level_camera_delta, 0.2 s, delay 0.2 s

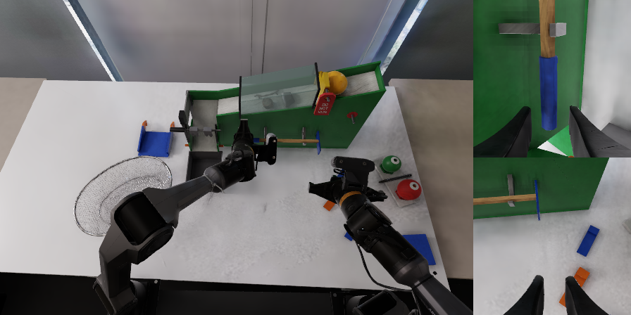R 241 661 272, 11 72 68, 99 -1 -14, 18. L 5 743 435, 3 71 71, -4 71 -70, 32. Camera 875, -2 89 46, 100 2 0

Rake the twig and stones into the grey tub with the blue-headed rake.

R500500500500500500501 L498509513500498499501
